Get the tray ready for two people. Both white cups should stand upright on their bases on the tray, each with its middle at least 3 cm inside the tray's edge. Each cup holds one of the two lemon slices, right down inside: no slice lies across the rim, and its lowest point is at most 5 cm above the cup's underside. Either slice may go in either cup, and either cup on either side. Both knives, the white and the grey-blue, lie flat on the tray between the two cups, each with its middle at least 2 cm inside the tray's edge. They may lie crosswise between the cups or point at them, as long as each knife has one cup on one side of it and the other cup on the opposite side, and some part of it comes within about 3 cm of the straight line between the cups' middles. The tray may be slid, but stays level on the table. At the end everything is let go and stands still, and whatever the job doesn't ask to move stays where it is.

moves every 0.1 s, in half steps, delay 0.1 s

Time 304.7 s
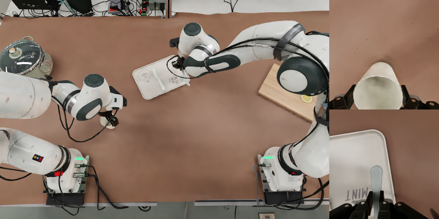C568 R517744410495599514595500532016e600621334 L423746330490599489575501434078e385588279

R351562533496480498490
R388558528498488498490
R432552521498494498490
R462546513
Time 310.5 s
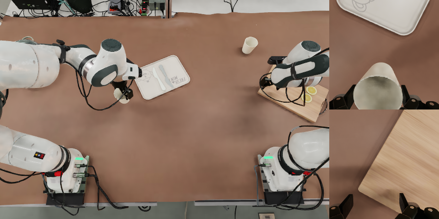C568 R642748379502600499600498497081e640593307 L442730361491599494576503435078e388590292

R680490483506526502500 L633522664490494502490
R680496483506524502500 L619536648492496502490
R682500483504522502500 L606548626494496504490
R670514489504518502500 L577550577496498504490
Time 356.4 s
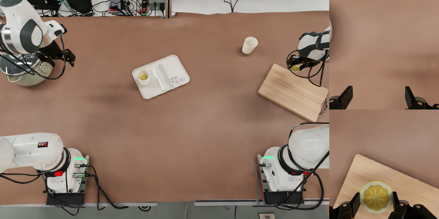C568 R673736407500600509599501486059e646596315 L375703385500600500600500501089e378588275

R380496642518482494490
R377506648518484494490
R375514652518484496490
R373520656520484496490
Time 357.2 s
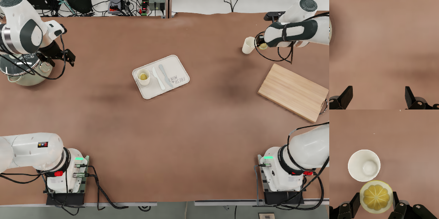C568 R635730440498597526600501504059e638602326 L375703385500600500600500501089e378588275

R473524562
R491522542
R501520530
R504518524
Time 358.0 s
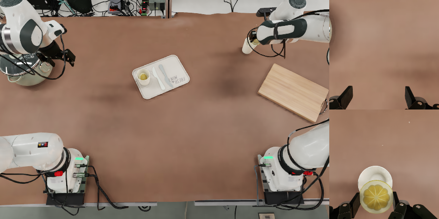C568 R628732450499596529600499506059e635607333 L375703385500600500600500501089e378588275

R500504504
hold
R496494496
R496492494
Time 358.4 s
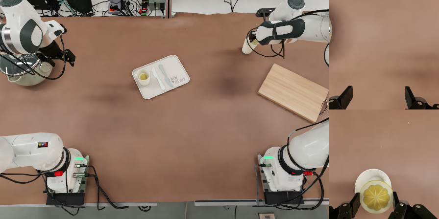C568 R629734452499596529600499506059e635608335 L375703385500600500600500501089e378588275

R498494494
R500494494
R502494494
R502494494
R502494494
R500494494
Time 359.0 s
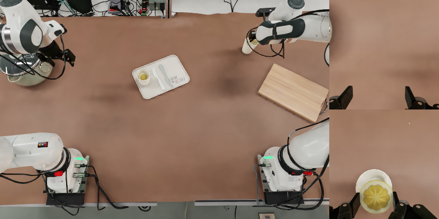C568 R628734452499596530600500506059e636608335 L375703385500600500600500501089e378588275

R500496492
R500498492
R500502490
R500502492
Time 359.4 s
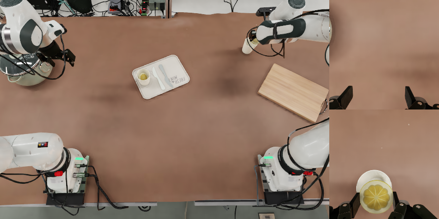C568 R628733452499595530600500506059e636608335 L375703385500600500600500501089e378588275

R500502494
hold
hold
hold
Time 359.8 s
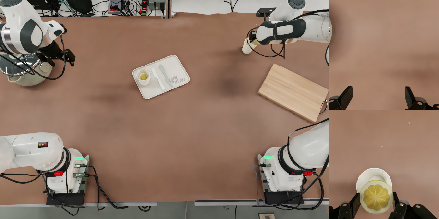C568 R628733451499596529600500506059e636608334 L375703385500600500600500501089e378588275

hold
R494504514
R490508526
R485514538
R483520550
R485534546
R489546540
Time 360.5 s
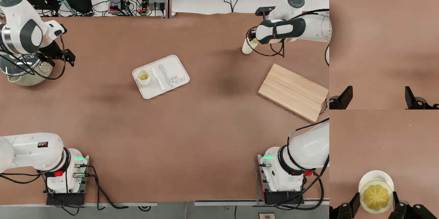C568 R627732453498595530600500506059e635608335 L375703385500600500600500501089e378588275

R491552532
R494550528
R494538526500502500532
R494528526502502500532
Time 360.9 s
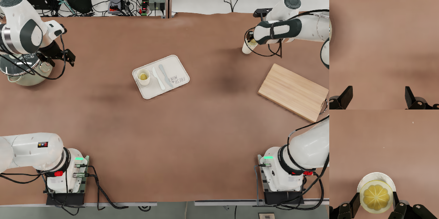C568 R627737454498596528600500506059e635611338 L375703385500600500600500501089e378588275

R494524528502500500532
R493524532502500500523
R493532530502500500511
R494540526
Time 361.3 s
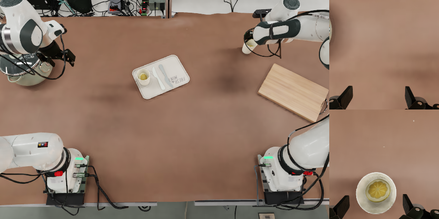C568 R627738454498596528600500506090e635612339 L375703385500600500600500501089e378588275

R496544524
R496538524
R496536526
R496534526
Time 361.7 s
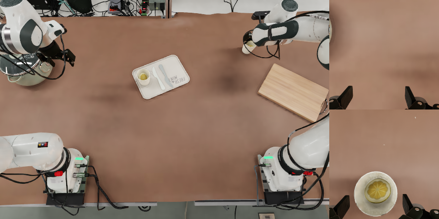C568 R627741454498596527600500506090e635613340 L375703385500600500600500501089e378588275

R496532524
R496532522
R496530520
R496526520
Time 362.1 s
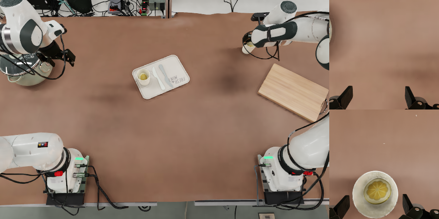C568 R627744454498596527600500506090e635614341 L375703385500600500600500501089e378588275

R496524520
R496520520
R496520520
R496520520
R496520520
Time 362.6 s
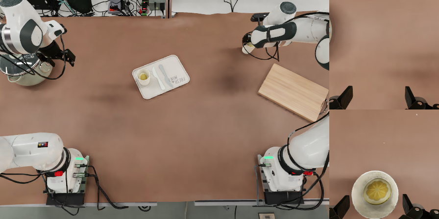C568 R627744454498596527600500506090e635614341 L375703385500600500600500501089e378588275

R496518518
R496514516
R498506512
R500500508
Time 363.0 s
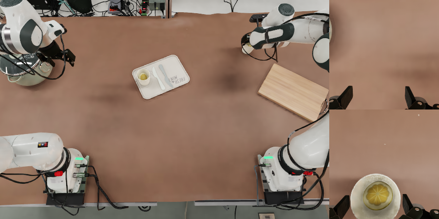C568 R626747456498596528600500507090e635616343 L375703385500600500600500501089e378588275

R502496504
R504494498
R504496496
R502498494
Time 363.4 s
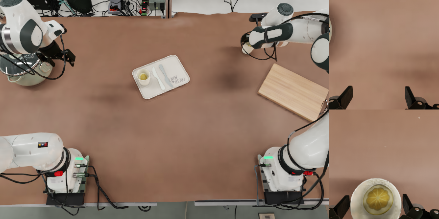C568 R626747457498596529600500507090e634617344 L375703385500600500600500501089e378588275

R500498494
R500498494
R500498494
R500498494
R500498494
R500498494500500500460
R500498494500500500460
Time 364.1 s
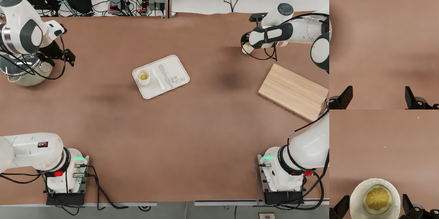C568 R626747457498596529600500506089e634617344 L375703385500600500600500501089e378588275

R500498494500500500460
R500498494500500500460
R502498494500500500460
R502498494500500500460
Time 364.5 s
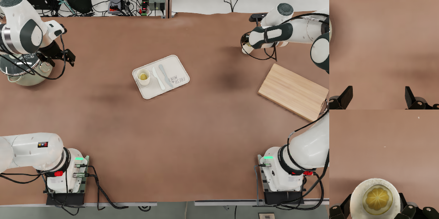C568 R626747457498596529600500506078e634617344 L375703385500600500600500501089e378588275

R502498494
R500498496
hold
hold
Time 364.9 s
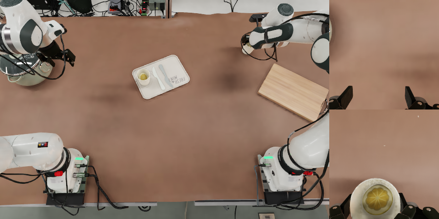C568 R626747456499596529600500506078e634617344 L375703385500600500600500501089e378588275

hold
R498498502
R498498504
R498498504
R498498504
R500498504
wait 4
R498486500
R496470500
R468442489
R440416477
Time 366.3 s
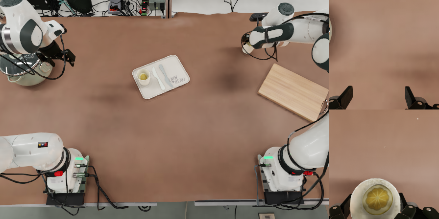C568 R626746456498596529600500506078e634616343 L375703385500600500600500501089e378588275

R389422452496498500490
R351434433494494500490
R327460419494484498490
R323480415496476496490
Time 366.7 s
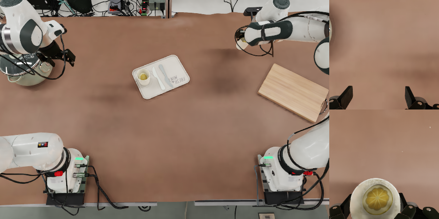C568 R609734453496595531600502508078e629610336 L375703385500600500600500501089e378588275

R329496419496470494490
R333502423498464494490
R333502429498462494490
R333502433498460494490
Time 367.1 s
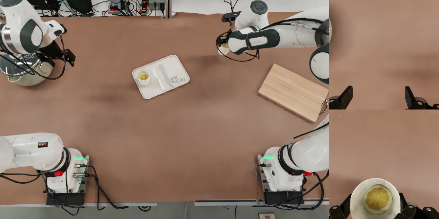C568 R579732441491595529597502524078e621607331 L375703385500600500600500501089e378588275

R331502437500460494490
R329504439500460494490
R327508445500460494490
R323514451498460494490
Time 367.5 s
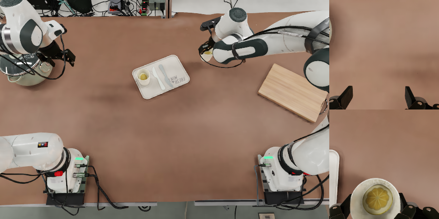C568 R552731429486595527590501543078e615608328 L375703385500600500600500501089e378588275

R319526457498460494490
R317536463500458496490
R336558473500462496490
R356576482500466496490
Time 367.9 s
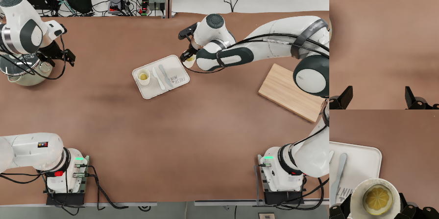C568 R525731418481595523581502559078e607611328 L375703385500600500600500501089e378588275

R406582498500476494490
R444580513500484494490
R474564524502490494490
R490548528502494496490
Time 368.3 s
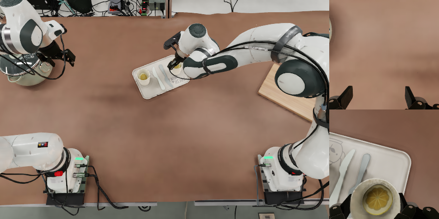C568 R511740413479596521574502567078e600619332 L375703385500600500600500501089e378588275

R494532526504494496490
R496522522504494498490
R496516520504494498514
R496514518504494498512
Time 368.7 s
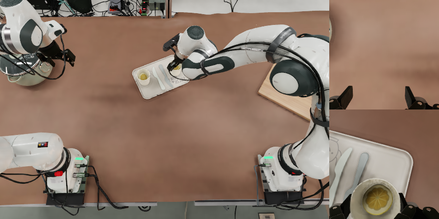C568 R511744414480596520574501567078e598622334 L375703385500600500600500501089e378588275

R498512516504494498512
R498512516504494498508
R498498516504494498500
R498486516504494498500
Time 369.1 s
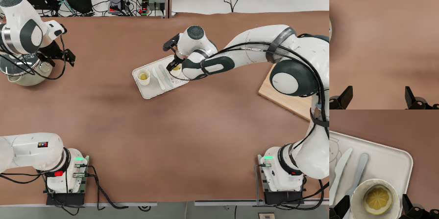C568 R510744414480596520574501567089e598622334 L375703385500600500600500501089e378588275

R500448514504494498500
R504412510502494498500
R512372498502494496500
R520344488498496496500
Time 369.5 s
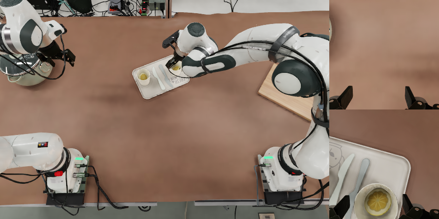C568 R509738416479595522574501568089e600619332 L375703385500600500600500501089e378588275

R532344477498496496500
R541356465496496496500
R545402463496496496500
R543440463496496496500
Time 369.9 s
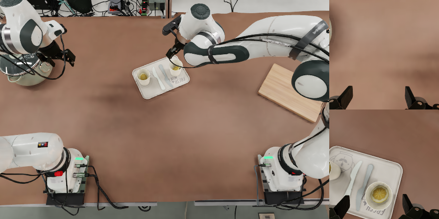C568 R511713415479595524574500568089e606609325 L375703385500600500600500501089e378588275

R532480473494496496500
R524502482494496496500
R516512490494496498500
R512512496496496498500
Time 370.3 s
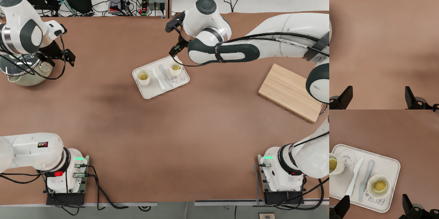C568 R514707411480595523574499568089e609604320 L375703385500600500600500501089e378588275

R508508498496496498500
R506506498496496498500
R506504500
R504502500
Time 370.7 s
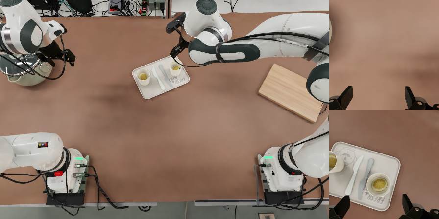C568 R515708411480596522573499568089e610604320 L375703385500600500600500501089e378588275

hold
hold
R496500502
R496500502
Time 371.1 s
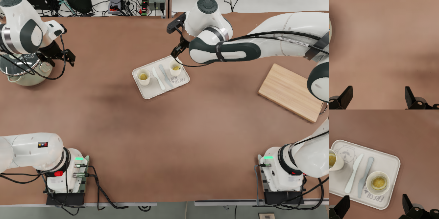C568 R516708411481596521573500569089e610604321 L375703385500600500600500501089e378588275

R496500504
R496500504
R496500504
R496500504
R496502502
R496504502
R498504502
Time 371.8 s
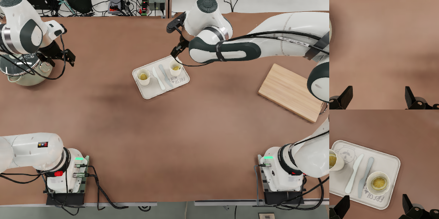C568 R516708411481596521573500569089e610604321 L375703385500600500600500501089e378588275

R498504502
R498502502
hold
hold
hold
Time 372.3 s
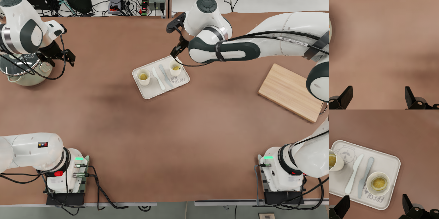C568 R515708411481596521573500569089e610605321 L375703385500600500600500501089e378588275

hold
hold
hold
hold
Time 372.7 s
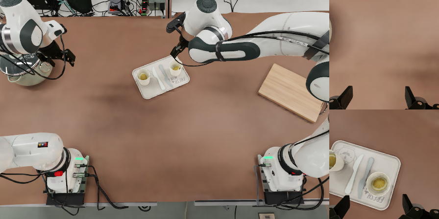C568 R515708411481596521573500569089e610605321 L375703385500600500600500501089e378588275

hold
hold
hold
hold
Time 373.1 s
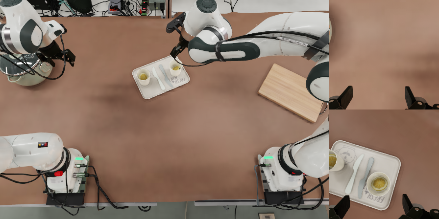C568 R515708411481596521572500569089e610605321 L375703385500600500600500501089e378588275

hold
hold
hold
hold
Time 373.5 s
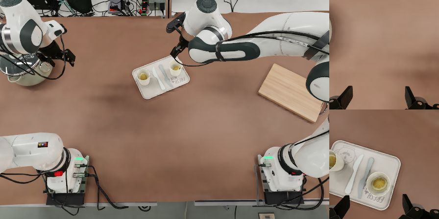C568 R515708411481596521573500569089e610605321 L375703385500600500600500501089e378588275

done
